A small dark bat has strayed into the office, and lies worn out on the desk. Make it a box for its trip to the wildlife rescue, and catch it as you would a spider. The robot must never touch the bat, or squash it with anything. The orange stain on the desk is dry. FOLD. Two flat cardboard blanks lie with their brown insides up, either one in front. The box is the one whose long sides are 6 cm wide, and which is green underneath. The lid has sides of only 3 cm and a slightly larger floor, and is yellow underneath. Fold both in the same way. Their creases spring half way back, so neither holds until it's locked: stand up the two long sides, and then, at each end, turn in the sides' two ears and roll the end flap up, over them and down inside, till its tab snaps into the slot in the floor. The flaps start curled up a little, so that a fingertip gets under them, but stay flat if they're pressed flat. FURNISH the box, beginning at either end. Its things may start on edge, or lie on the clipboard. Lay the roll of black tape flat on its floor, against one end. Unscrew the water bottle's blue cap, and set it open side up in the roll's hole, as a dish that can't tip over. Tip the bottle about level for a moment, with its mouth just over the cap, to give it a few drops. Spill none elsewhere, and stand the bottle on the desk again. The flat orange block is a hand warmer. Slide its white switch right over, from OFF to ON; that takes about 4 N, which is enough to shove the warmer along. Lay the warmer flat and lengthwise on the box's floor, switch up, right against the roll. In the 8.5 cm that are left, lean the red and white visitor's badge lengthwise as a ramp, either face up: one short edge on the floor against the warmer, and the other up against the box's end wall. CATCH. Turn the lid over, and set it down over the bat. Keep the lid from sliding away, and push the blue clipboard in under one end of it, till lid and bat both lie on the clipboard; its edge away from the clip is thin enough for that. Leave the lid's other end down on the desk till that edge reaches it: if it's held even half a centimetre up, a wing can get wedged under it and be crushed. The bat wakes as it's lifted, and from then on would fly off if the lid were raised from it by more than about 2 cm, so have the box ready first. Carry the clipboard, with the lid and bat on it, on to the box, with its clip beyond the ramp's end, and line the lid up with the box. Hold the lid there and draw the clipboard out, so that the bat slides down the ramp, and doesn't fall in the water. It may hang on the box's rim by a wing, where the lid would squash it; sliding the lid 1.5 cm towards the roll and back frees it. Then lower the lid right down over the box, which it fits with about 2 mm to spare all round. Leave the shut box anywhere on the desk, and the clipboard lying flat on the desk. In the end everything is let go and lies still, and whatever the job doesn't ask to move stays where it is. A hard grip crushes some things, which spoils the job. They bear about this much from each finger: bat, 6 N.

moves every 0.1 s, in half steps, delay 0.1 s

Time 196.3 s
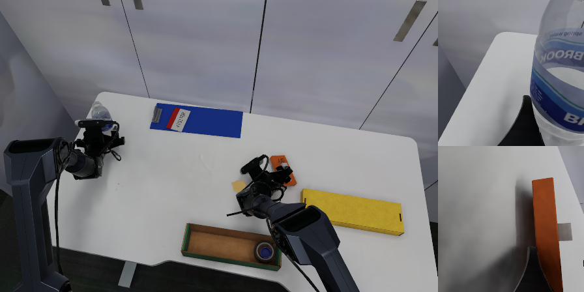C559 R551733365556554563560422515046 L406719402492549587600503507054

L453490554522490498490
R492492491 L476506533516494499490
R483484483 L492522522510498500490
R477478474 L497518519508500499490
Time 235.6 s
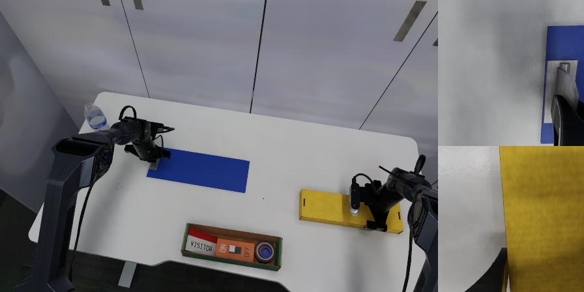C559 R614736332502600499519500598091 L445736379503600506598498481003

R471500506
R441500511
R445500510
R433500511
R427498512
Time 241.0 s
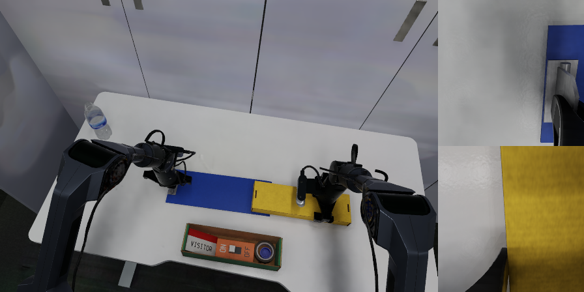C559 R577735338499600499518501598091 L464736356502600505599499484003

L580500483
L581500487
L579500485
L579500485
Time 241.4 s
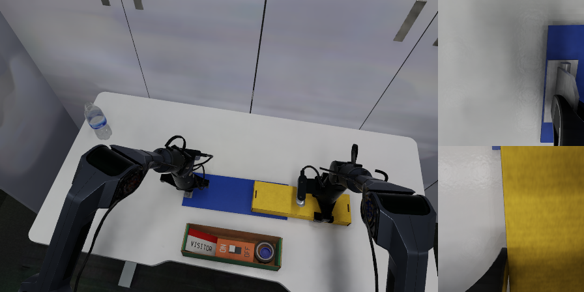C559 R577735338499600499518501598091 L477736354503600506599498484003

L568502485
L559502487
L551502488
L549500491
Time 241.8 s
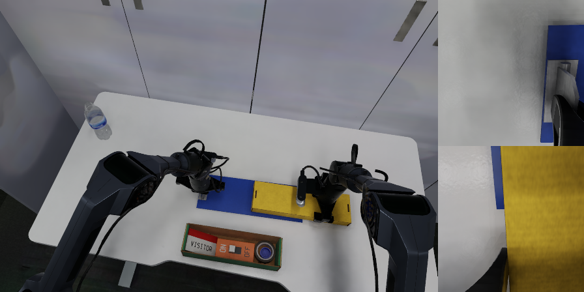C559 R577735338499600499518501598091 L488736352502600505599499484003

L551500490
L551500490
L551500488
L551500488
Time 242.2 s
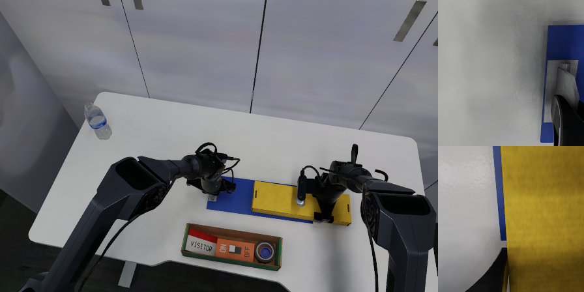C559 R577735338499600499518501598091 L496736351502600506599499484003

L551500488
L553500488
L553500488
L552502486
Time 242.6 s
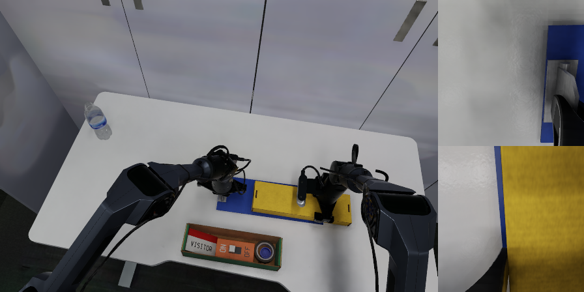C559 R577735338499600499518501598091 L504736350502600506599499484003

L554502486
L554502486
L546502485
L540502484
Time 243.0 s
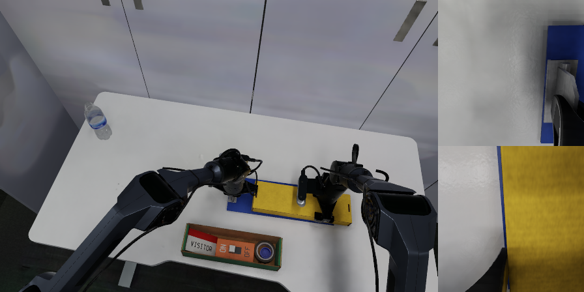C559 R577735338499600499518501598091 L512736350502600506599499484003

L534502485
R498502500500500498490 L532502486
L524502487
L522504488
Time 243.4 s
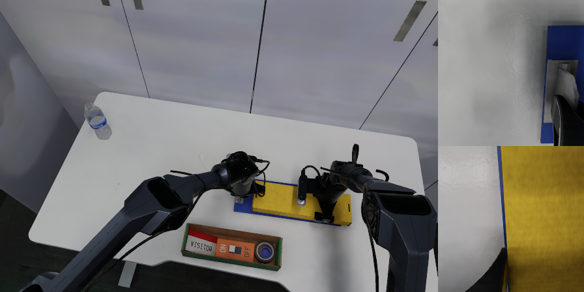C559 R577735338499600499519501598091 L517736349502600506599499484003

R500502500499498496490 L522502488
L522502488
L522502488500502498498
R498500502499500496490 L522502490
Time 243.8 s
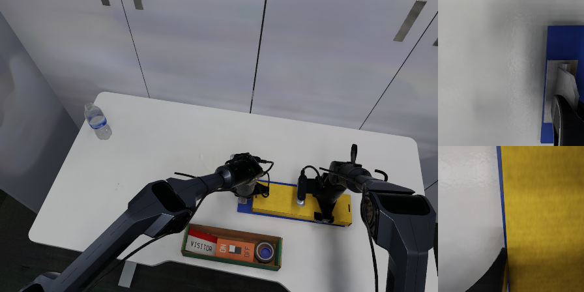C559 R577735338500600499518501598091 L519736349502600507599499484003

L522502490
L519500490
L514500489
L510500490
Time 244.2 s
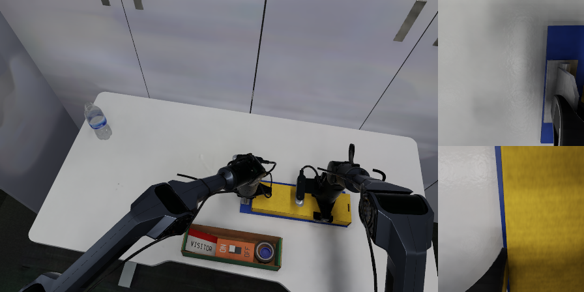C559 R577735338502600499518500598091 L521736349502600506599499484003

L508500490
L508500490
L509500492
L505500495
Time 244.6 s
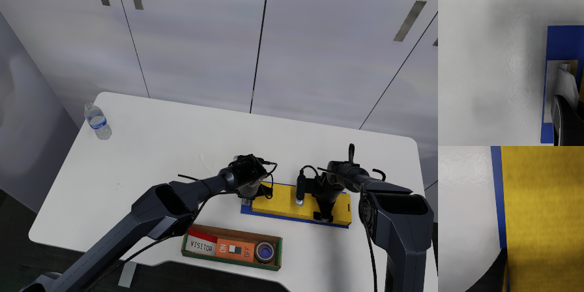C559 R577735338502600499519501598091 L522736348502600506599499484003

hold
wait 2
R500494500 L502492502
R500488500 L504484499500500498498
R487462498 L492458500
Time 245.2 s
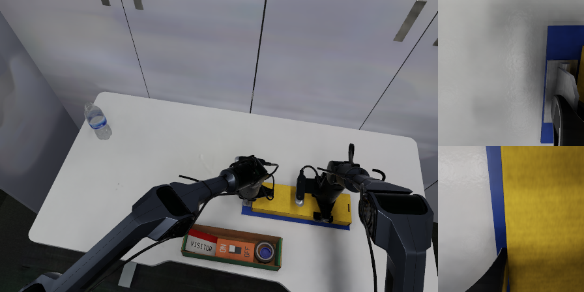C559 R577735338502600499519501598091 L523736347502600506599499483003

R473438497 L477434498
R456426492 L460422495
R449426487 L455420498503500495498
R441438477 L444432494503498493498
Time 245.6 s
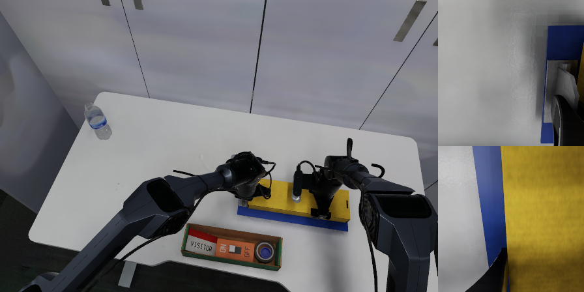C559 R572727338502600499518501598091 L518728344500600504599500483003

R435446470 L437442490503498493498
R432458462 L433452482503500495498
R431464458 L433458478505500495498
R430472454 L434468472505500495498
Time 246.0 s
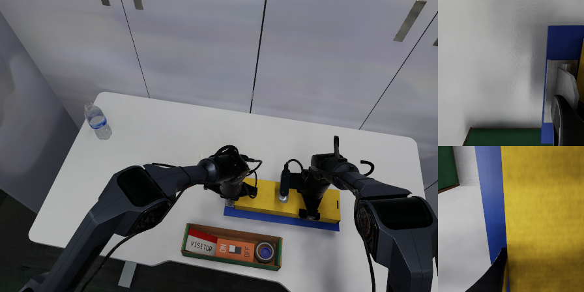C559 R561719333502600499518501598091 L507719340501600503599500485003

R430478452 L435474468505500495498
R431488450 L436482465505502495498
R433494450 L436488463505500495498
R433498450 L438492461505500495498
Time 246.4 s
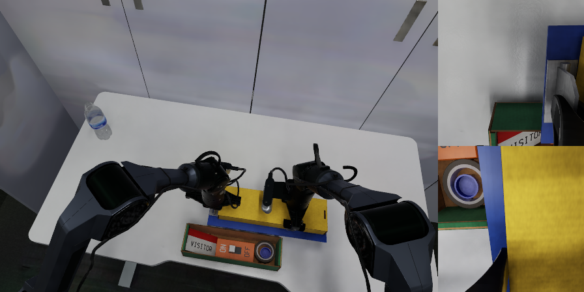C559 R550715324503600496519503598091 L495717331501600502599499484003

R435500449 L438492461505498495498
R435500447503500504490 L437494459505500495498
R435500447 L437494459505500495498
R440502450 L442494462505500495498
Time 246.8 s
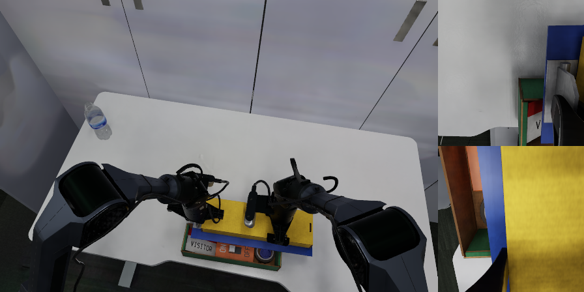C559 R539715315503600497518503598091 L484717322501600502599499484003

R447502455 L449494467505498495498
R456500463 L459494475505498495498
R474500479 L477494488505498495498
R480500481 L482494493505500495498
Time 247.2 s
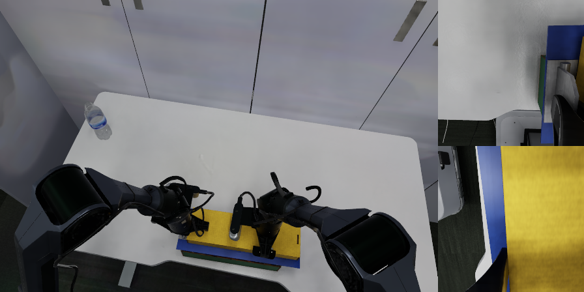C559 R530716308503600497519503598091 L476716315501600503599500484003

R481500483 L484494493505500495498
R481500483 L482494491505500495498
R483500485 L484494493503500495498
R485500487 L489494494503500495498
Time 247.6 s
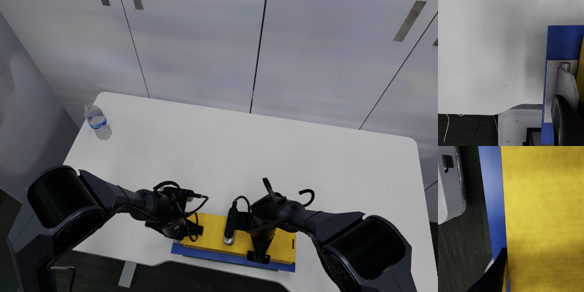C559 R527716305503600497519503598091 L472716313501600503599500484003

R486500488 L489496496503500495498
R486500488 L489496496503500495498
R488500488 L489494496505500495498
R490500492 L494494499505500495498
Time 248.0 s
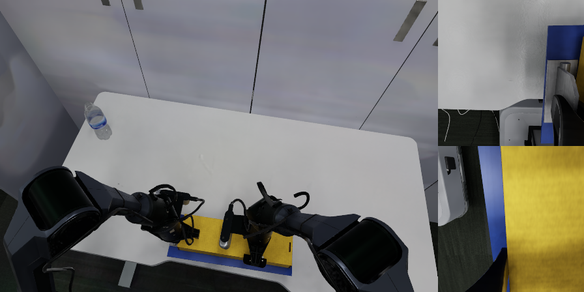C559 R525716303503600497519502598091 L470717311501600503599500484003

R495500495 L498494502503500495498
L501496504
L503494506503500495498
L503494504503500495498
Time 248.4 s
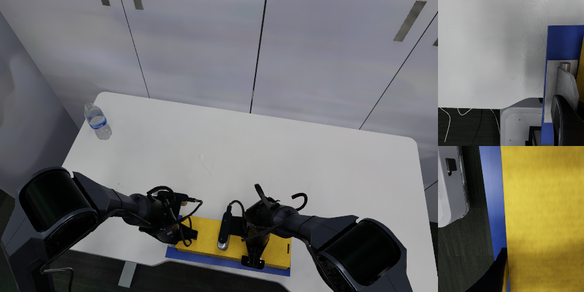C559 R524716303503600497520502598091 L469716311501600504599500484003

L503496504
L503496504
L503496506
L501498504
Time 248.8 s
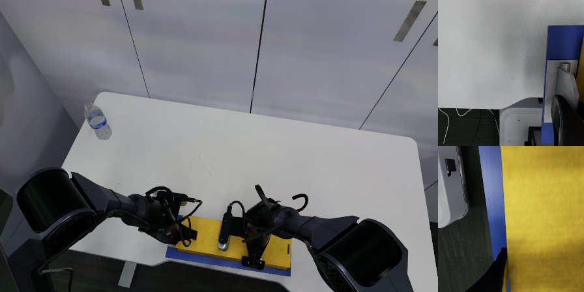C559 R524716303502600498519502598091 L469716311502600504599499484003

L503498504
L503498504
L503498504
hold
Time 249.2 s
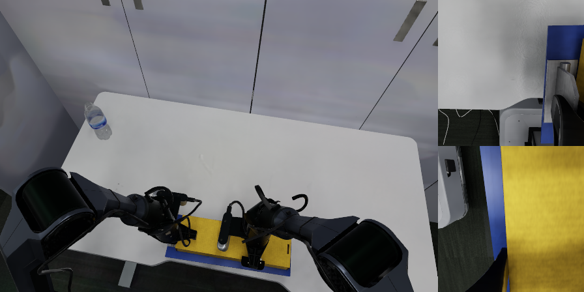C559 R524715303502600498519501598091 L469716311502600505599499484003

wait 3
R500506500 L503506504
R500510500 L503512504
R500512500 L503518506
R500516502 L503524504
R500518502 L473522507
R500518502 L443516511
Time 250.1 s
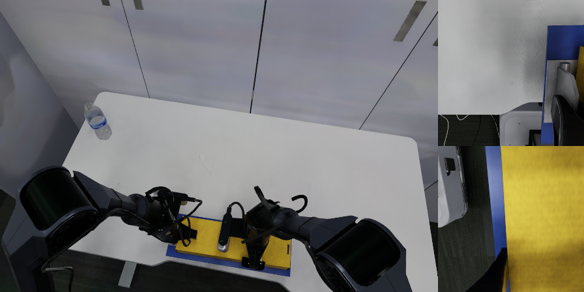C559 R524717303502600498518501598091 L469717312503600506598498482003

R500514500 L421512511
R502510500 L412508509
R502506500 L410506507
R502506500 L410506507
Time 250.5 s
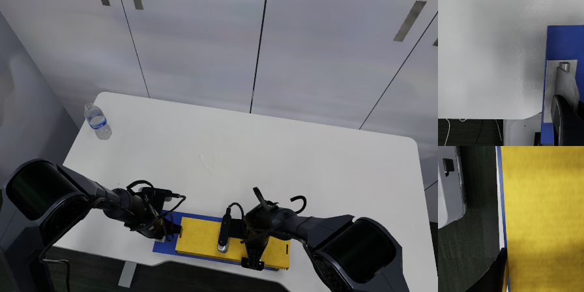C559 R523718303502600499518501598091 L458718315504600506599497484003

R502504500 L409506505
R502504500 L411506505
R502504500 L411506503
R502504500 L413506500
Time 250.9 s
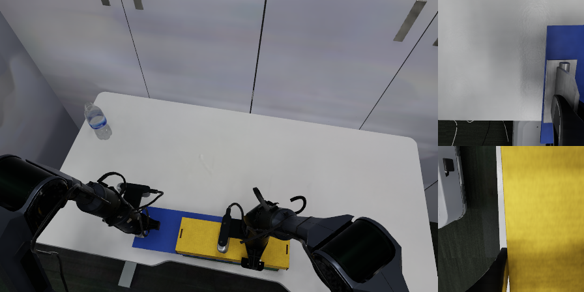C559 R523718303502600499518501598091 L444718318505600507599497484003

L412506498
L412506496494500503498
L411506494494502503498
L413506492494500503498
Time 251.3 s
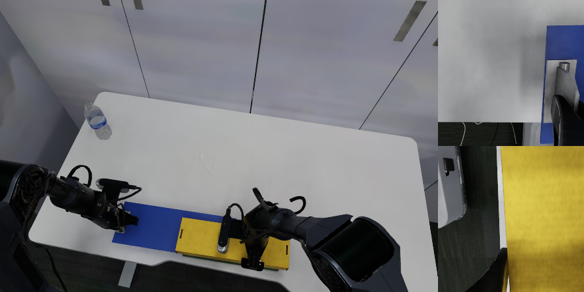C559 R523719303502600499518501598091 L429718321504600508599497483003

L417506489492502501498
L418508487490502500498
R498496502 L433508488489502498498
R499496504 L448508485489502496498
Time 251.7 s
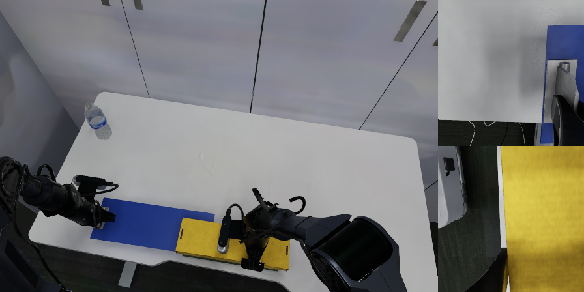C559 R523719302502600498518501598091 L414718324501599511599500484003

R499496504 L460512481487502494498
R498496502 L464514480487502494498
R498496502 L466514480486502492498
R498496502 L466516480486502492498
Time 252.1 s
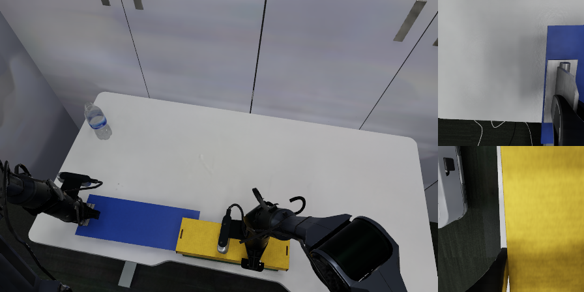C559 R523719302502600498518501598091 L404717326500599512599502484003

R498496502 L470516479486502492498
R498496502 L478518480486502492498
L486518478486502492498
L497518476486504490498
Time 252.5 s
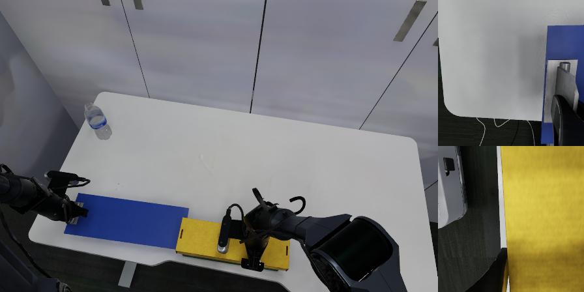C559 R523719302502600498518501598091 L396717327499599512599502486003

L501518475486504490498
L505518475486504490498
L505518475486502490498
L503518475486502488498
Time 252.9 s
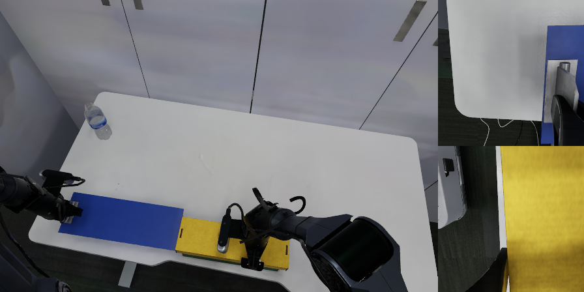C559 R523719303502600499518501598091 L393717328499599512599503484003

L503518475486504488498
L505518475486504488498
L514518475486502490498
L518518474486502490498
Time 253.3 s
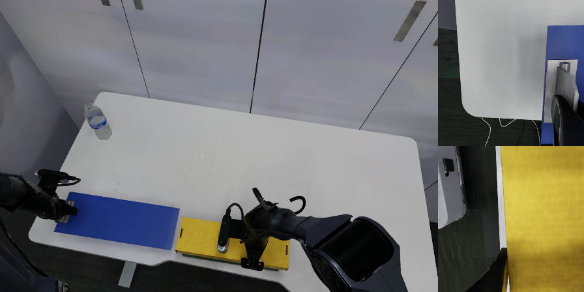C559 R523719303502600499518501598091 L390717328499599512599503484003

L521520474486502488498
L521520474486502488498
L521518474486502488498
L521518474488500488498
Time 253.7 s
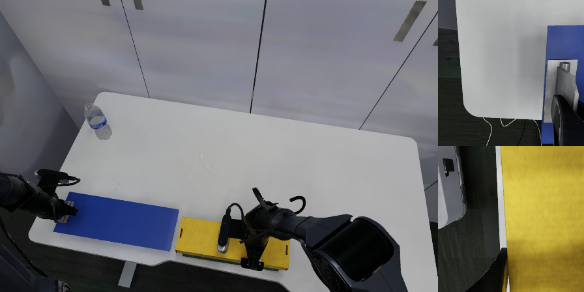C559 R523719303502600499518501598091 L390717328499599511599503483003

L518514478490500492498
L512508486493500495498
L507504493
L505502495
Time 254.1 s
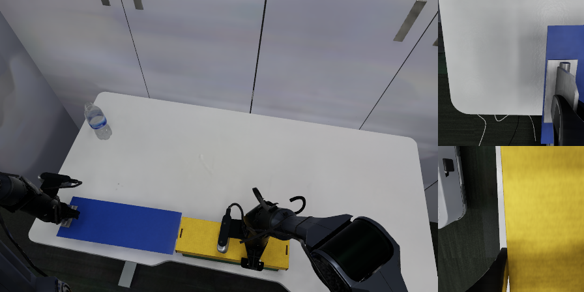C559 R523719303502600499518501598091 L392719325503600506599498484003

hold
hold
hold
R500504500 L478508504
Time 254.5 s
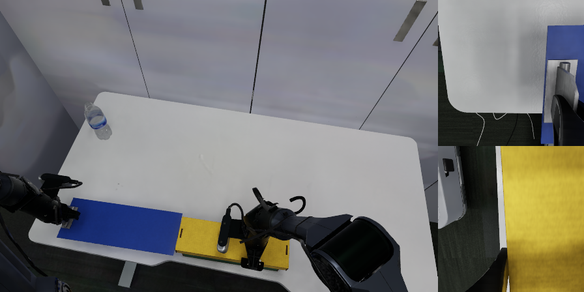C559 R523719303502600499518501598091 L392719325503600505599498484003

R500508500 L454514507
R500510500500498498490 L457534508
R500512500 L471550506
R510512498 L487562505
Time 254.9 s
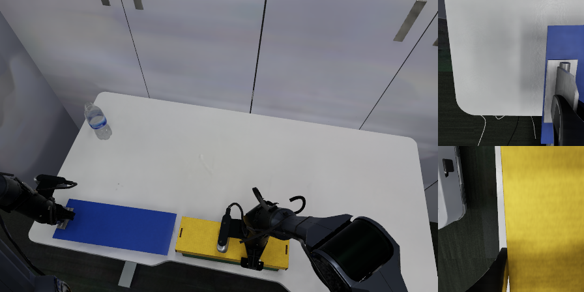C559 R523719303502600499518501598091 L388723325504600504599496484003

R522512496 L489566506
R527510493 L487550509
R533510490 L485534507503500506498
R522506496 L487522507
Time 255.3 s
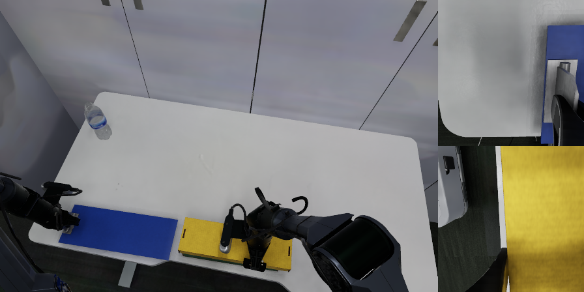C559 R526720302503600497519502598091 L387733325505600504598496483003

R510504500 L487518505
R504504499 L489512504
R504504499 L491504504
R494504499 L490502502503500504528
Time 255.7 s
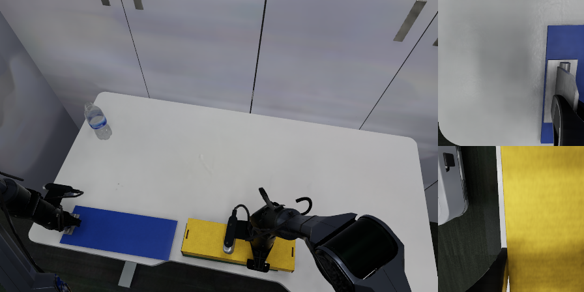C559 R527720302503600497519502598091 L387736325504600505598497483003

R485504499 L492502501501498504528
R479504498 L492502500501500504518
R471502499 L492502500
R480504500 L494500499
